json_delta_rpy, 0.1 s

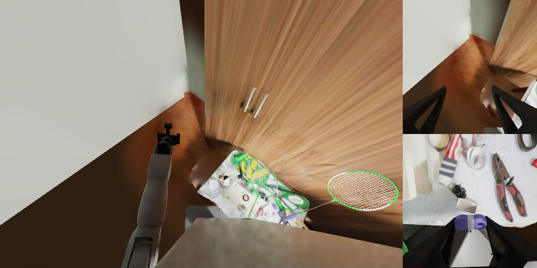R 0 -294 59, 24 -20 -95, -63 -78 1, 59. L 585 291 470, 76 9 -64, -1 -99 -15, 89. Base. Camera 163 62 1208, 50 3 -86, 1 -100 -3

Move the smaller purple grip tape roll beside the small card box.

{"right": {"position": {"x": -0.5, "y": -0.3, "z": -1.6}, "rotation": {"roll": 0.0, "pitch": -0.3, "yaw": 0.0}, "grip": 0.59}}
